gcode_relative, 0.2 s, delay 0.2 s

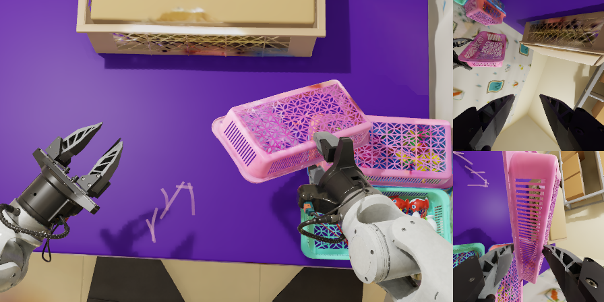R 390 -148 238, 61 41 -68, 73 3 68, 51. L 357 188 280, 83 -55 6, 54 79 -29, 45. Camera 133 -36 1343, 21 3 -98, 15 -99 0

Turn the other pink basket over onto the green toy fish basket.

T1 G91 G1 X-12.5 Y-18.4 Z-13.4 A-3.7 B-4.9 C-1.7 S36.3
T2 G91 G1 X0.3 Y0.1 Z-0.1 A0.0 B0.0 C0.0 S45.8
